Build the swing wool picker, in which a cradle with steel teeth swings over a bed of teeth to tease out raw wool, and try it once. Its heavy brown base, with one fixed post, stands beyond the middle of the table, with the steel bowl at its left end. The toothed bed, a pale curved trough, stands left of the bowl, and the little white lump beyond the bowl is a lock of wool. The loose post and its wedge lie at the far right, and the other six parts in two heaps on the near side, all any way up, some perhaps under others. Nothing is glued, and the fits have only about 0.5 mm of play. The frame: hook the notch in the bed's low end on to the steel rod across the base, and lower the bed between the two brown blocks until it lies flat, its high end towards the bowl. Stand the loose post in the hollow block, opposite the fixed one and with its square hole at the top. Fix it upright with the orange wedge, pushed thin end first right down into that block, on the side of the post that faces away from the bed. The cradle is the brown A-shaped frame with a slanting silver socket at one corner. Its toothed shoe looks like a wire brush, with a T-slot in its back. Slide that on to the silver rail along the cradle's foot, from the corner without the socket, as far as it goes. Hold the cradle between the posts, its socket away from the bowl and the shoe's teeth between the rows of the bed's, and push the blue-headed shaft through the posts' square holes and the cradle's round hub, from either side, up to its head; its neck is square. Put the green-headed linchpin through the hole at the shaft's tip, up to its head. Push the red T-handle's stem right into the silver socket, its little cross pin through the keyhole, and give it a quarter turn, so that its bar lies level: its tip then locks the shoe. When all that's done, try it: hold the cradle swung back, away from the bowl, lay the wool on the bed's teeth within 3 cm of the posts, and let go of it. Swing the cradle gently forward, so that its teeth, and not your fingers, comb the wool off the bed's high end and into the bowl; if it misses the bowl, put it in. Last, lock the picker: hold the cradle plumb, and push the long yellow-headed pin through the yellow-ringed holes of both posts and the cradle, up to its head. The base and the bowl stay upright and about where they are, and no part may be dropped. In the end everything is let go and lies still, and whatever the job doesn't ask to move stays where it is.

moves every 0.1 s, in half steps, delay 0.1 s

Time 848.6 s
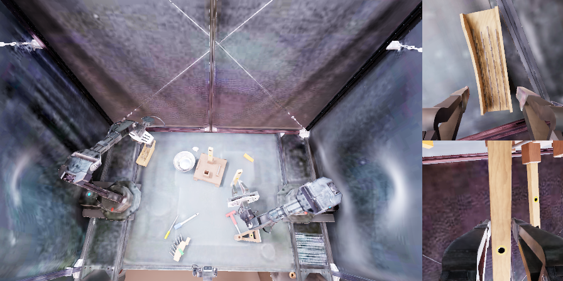C565 R535751312473530592404493474022 L413771365506600500410505542063

R485484485514490497490 L509500514502492506500
R483484485514490497490 L507498516502490506500
R485482483514490495490 L507500514502488506500
R487486489512494497490 L507496516504492504500
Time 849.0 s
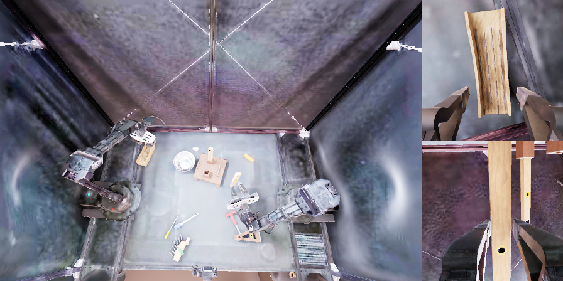C565 R534750310470524592405498470022 L413772365502600498407502536063

R489490491506496500490 L507494514
R492492494 L507492516
R492490496 L507492516
R492490496 L509492516
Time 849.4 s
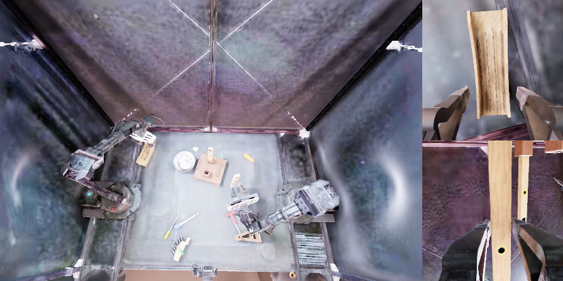C565 R534749309470523592405499469022 L413772366501600499406501535063

R492490496 L507496510
R494492496 L504498506
R496496496 L502498504
R496498498
